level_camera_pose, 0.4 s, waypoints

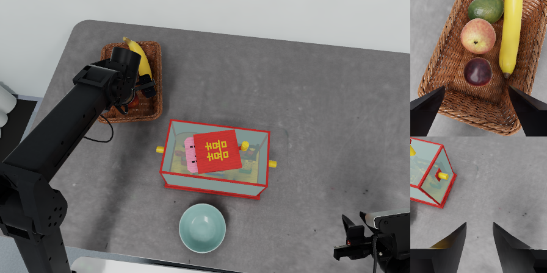R 305 553 48, -9 77 64, 99 0 14, 35. L -223 653 396, -19 87 46, 92 0 38, 87. Camera 765, 0 92 38, 100 0 0
R576638262491577564599500514035 L444663349481587546592500538087

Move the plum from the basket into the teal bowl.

R576638262491577564599500514036 L441679357481587546592500538088
